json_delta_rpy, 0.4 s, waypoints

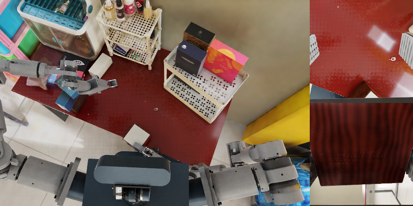R 173 58 30, 50 87 -7, -2 -6 -100, 70. L 416 198 220, 34 -24 -91, 24 -91 33, 81. Camera -40 -48 1334, 33 1 -94, 4 -100 0

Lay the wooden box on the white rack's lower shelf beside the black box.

{"right": {"position": {"x": -0.1, "y": 2.0, "z": 2.0}, "rotation": {"roll": 0.3, "pitch": 0.3, "yaw": 0.3}, "grip": 0.33}, "left": {"position": {"x": -0.4, "y": 0.7, "z": 0.7}, "rotation": {"roll": 0.0, "pitch": -0.4, "yaw": -0.1}}}
